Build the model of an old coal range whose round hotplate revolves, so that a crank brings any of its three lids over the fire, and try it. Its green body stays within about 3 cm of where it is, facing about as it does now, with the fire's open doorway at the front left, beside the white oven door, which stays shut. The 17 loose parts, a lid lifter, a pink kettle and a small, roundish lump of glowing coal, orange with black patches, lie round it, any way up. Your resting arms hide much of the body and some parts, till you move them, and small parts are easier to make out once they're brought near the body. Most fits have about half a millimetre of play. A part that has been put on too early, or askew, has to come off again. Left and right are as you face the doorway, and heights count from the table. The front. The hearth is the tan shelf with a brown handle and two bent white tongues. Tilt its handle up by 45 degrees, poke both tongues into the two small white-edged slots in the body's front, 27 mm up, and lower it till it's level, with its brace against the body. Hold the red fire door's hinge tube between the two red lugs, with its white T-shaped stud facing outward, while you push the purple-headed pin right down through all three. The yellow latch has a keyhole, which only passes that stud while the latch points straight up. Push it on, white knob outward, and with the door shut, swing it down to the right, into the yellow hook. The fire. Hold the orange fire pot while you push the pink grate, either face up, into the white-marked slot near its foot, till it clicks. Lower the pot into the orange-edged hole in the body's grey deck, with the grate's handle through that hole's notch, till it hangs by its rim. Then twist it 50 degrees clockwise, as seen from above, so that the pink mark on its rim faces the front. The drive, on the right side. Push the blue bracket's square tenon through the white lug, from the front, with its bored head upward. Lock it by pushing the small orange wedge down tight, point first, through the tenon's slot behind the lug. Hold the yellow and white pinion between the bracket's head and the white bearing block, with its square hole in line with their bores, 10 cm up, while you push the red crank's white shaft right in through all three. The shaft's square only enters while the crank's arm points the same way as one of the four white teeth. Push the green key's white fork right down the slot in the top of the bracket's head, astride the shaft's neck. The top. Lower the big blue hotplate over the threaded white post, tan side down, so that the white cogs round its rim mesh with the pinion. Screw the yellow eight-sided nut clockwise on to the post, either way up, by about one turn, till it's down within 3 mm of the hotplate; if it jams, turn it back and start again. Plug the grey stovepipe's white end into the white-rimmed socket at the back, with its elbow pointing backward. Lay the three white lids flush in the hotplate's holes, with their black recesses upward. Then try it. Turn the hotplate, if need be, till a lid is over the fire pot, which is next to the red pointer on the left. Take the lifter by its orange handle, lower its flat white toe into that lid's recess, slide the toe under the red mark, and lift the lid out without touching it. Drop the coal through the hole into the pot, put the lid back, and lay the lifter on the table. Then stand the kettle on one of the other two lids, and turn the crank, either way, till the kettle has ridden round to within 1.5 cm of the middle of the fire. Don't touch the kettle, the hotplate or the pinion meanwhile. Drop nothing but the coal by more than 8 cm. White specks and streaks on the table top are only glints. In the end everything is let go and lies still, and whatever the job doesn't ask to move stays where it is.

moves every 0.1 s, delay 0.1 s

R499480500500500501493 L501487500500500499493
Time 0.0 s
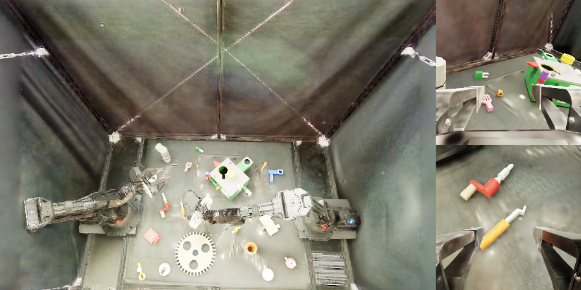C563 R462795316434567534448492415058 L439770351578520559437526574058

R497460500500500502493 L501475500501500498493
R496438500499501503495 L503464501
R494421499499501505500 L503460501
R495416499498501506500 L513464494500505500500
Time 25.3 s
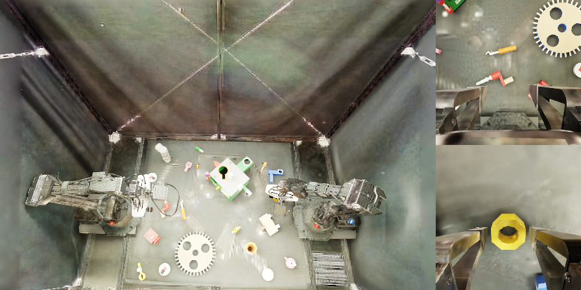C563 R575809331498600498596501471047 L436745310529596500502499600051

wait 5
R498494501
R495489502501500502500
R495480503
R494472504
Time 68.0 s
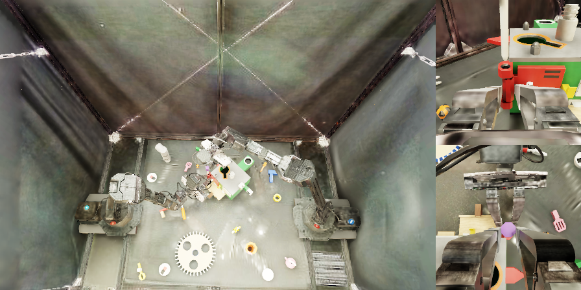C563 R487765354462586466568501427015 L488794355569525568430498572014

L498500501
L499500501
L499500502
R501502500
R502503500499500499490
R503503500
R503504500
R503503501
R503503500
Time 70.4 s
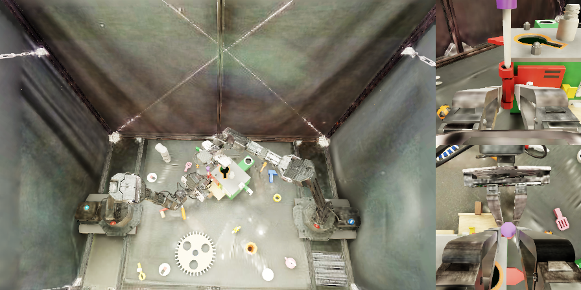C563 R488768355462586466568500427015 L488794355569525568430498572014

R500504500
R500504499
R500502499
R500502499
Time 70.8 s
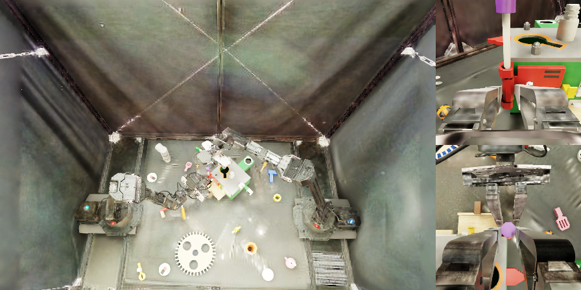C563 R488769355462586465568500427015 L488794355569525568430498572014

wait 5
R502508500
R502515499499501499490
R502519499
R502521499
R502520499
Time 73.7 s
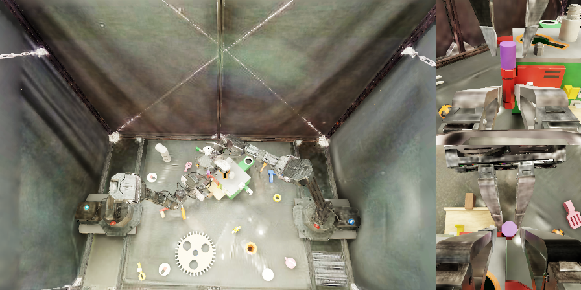C563 R488783355462586465567500426027 L488794356568525568430498571014

R499498500
R500497499
R499497500
R499497500
R499497500
R499497500
R499497500
R499497500
R499497500
hold
R500492502
R501485504501500501500
R504478507
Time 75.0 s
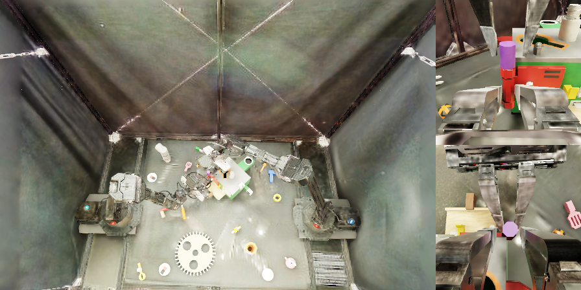C563 R488783355462585465567500426027 L488794356568525568430498571014

R508472511
R511474513
R513478514501502500500
R509486512
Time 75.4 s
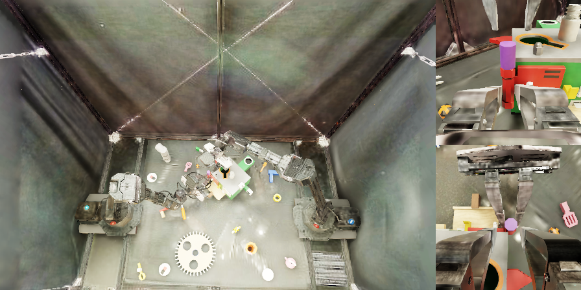C563 R490776356462585465568500427027 L488794356569525568430498571014

R505491508
R502494504
R501494504
R501494504
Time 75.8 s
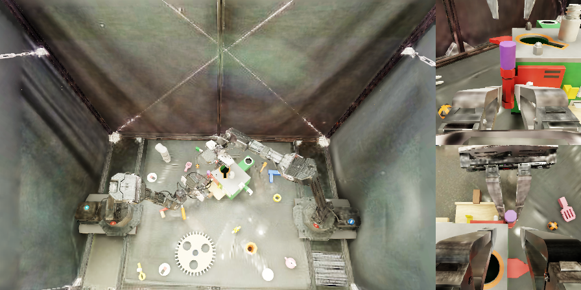C563 R492775358462586465568500426027 L488794356569525568430498571014

R501494504
R501496503
R500498501
hold
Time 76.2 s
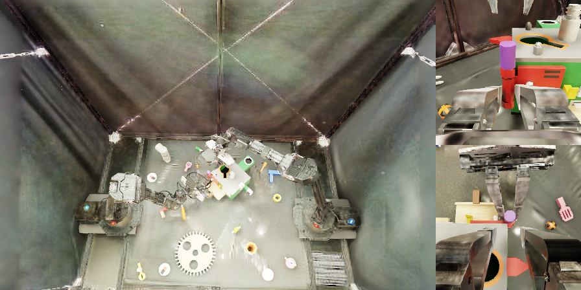C563 R492773358462586466567500426027 L488794356569525568430498571014

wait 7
L500500500499500500514
L500500500499500500509
L500499501500500500507
L501498500
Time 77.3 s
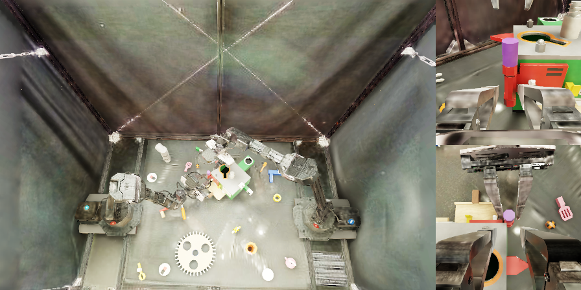C563 R492773359462586466567500426027 L487795356568527568430498571023

L501498500
L501498500
L501498500
L501498500
L501498500
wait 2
L497497498
L494495495
L488493488
L484492483
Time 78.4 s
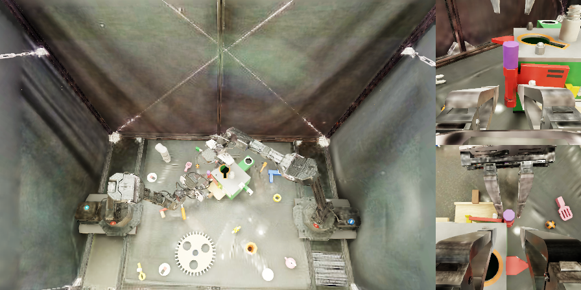C563 R492773359462586466567501426027 L486794355568526568429498571023

L484494480
L483497479
L485501492
L489503502499497501500
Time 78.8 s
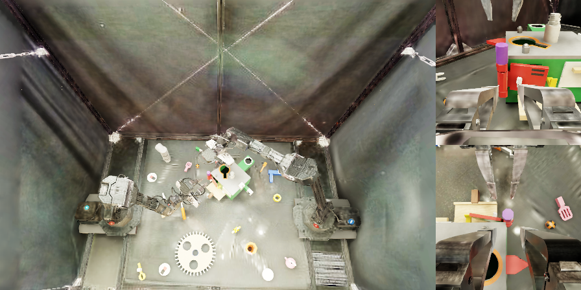C563 R492773359462586466567501426027 L483790347571525566432499573023

L493505506499497501500
L494504506
L494504506
L494505506500498502500
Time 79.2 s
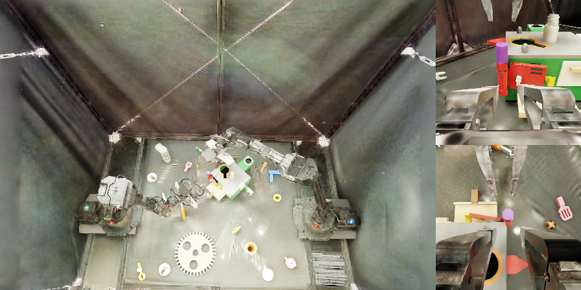C563 R492773359462586466567501426027 L482790346571524567431499573023

L495504505
L496503504
L497503503
L499502502
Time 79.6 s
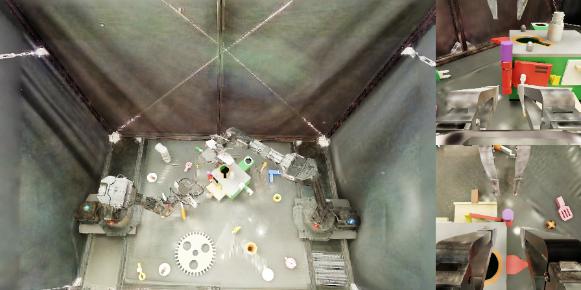C563 R492773359462586466567501426027 L481791347569525567430499572023

L500502501
L499502500
hold
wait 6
R514493490499504495500 L508497497497506501478
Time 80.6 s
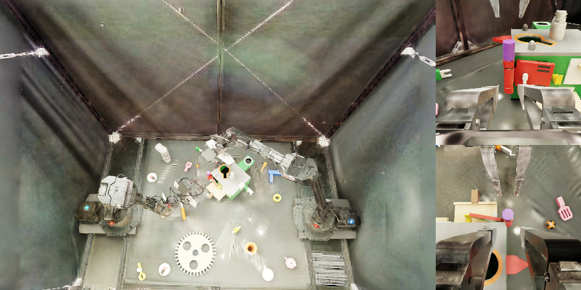C563 R492773359462586466567501426027 L480791348569525568430499572023

R528486480498510490500 L517495495494513501478
R544483467497514484500 L525491494493520503491
R551484458497516482500 L530490493493525505500
R555486454499517482500 L527494493496524508500
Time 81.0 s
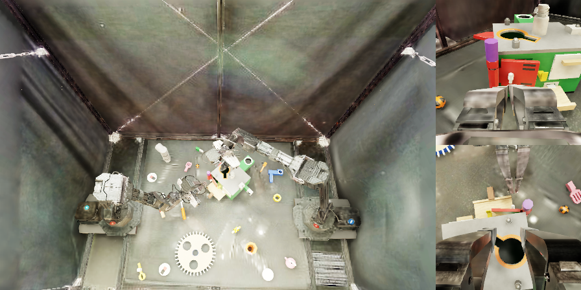C563 R502767353467589470554492416027 L486792345578534553444501583000

R556487454501517482500 L525496493499522509500
R557488455502516484500 L518494495500514505500
R557489456503516485500 L512490499501506500500
R557490457505516488500 L509487501501502497500
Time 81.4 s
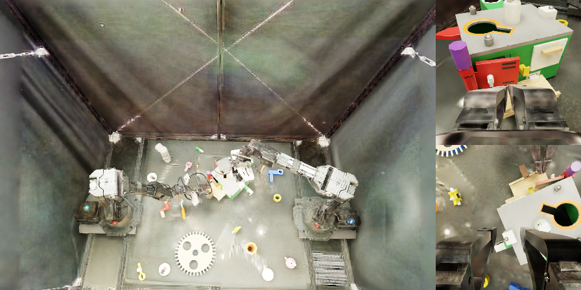C563 R521758337477595478530485406027 L491794343583545533464498593000

R556490457506515490500 L508487502501500496500
R555491458507513494500 L508487503501500496500
R555492459507512495500 L508487503500500496500
R555492461507510499500 L506490503500500497500
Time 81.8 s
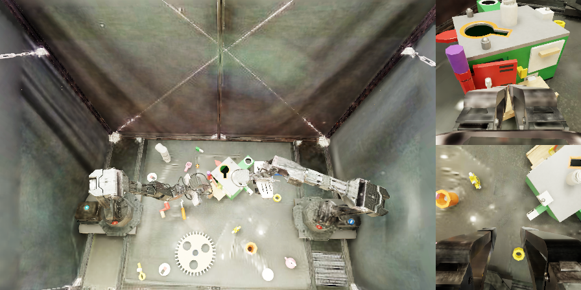C563 R540750322479597490508491401027 L492793343584544532465498594000

R554493461507508502500 L503494503
R546495466505505504500 L501498501
R538498471504502504500
R521505484503501500500
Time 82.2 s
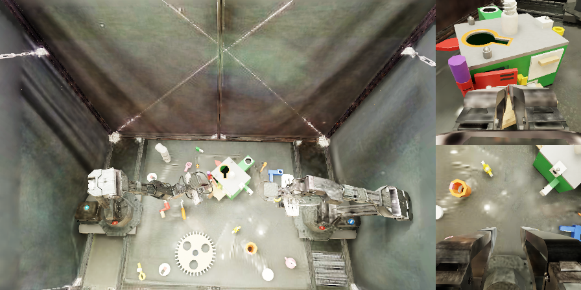C563 R558742308469595499497498400027 L493791343585543532465499594000

R507510495502499496500
R499514501502500494500
R497514502501500494500
R497514502501500494500
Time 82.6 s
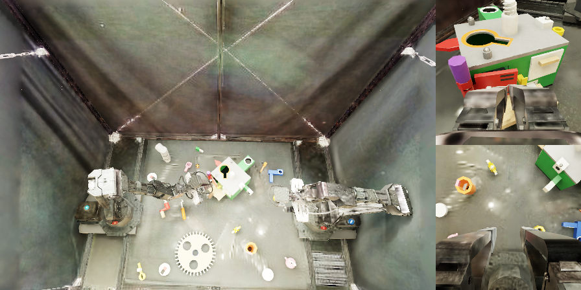C563 R562741305466594501497500400027 L493791343585543532465499594000

R497514502501500494500
R497511502501500495500
R498507501
R499503500
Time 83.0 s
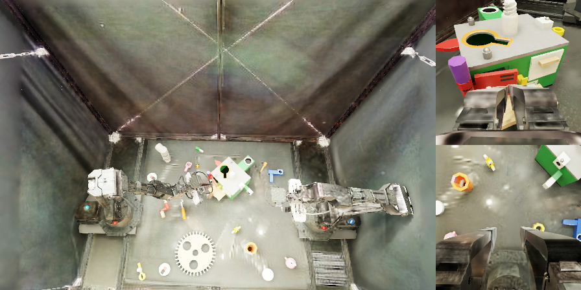C563 R562743306470595501497500400027 L493791343585542532465499594000

hold
hold
hold
L502501502500493500500
L505502503501487500500
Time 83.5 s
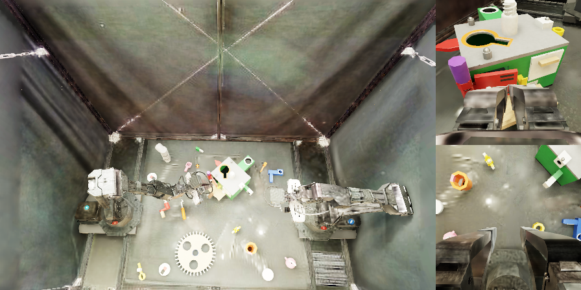C563 R562744306471596501497501400027 L493791344584542534463499593000

L509503501501481501500
L511506500500477501500
L508505502499477501500
L505503503499479500500
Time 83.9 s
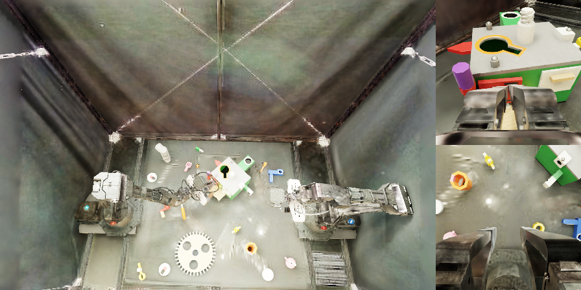C563 R562744306471596501497501400027 L496790346574541553442498582000

L502503502499487500500
L501504502499494501500
L501503502
L501503502
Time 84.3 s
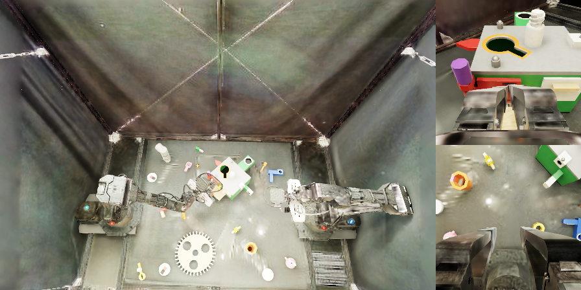C563 R562744306471596501497501400027 L497790346566542563431500573000

L501503502
L501503502
L501503502
L500502502
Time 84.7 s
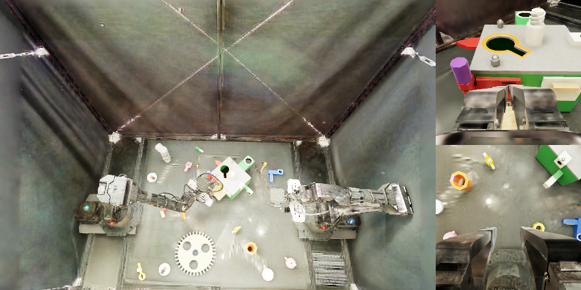C563 R562744306471596501497501400027 L497790346565542563431499572000

L500501502
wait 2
L494497495
L488494490
L480489481
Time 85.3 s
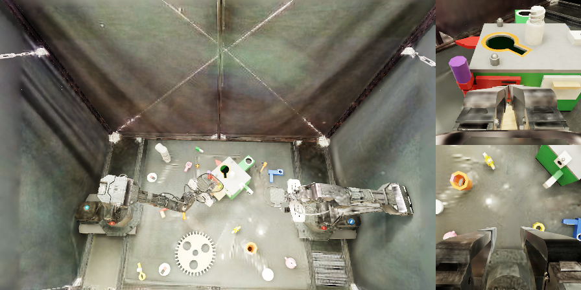C563 R562744306471596501497501400027 L496791347565542563431498572000

L476487472
L483491474
L491496483
L493500492
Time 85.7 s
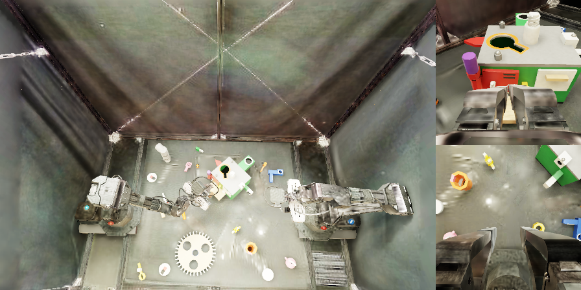C563 R562744306471596501497501400027 L492787341565542564430499572000

L494500494
L495500494
L495500494
L497501494
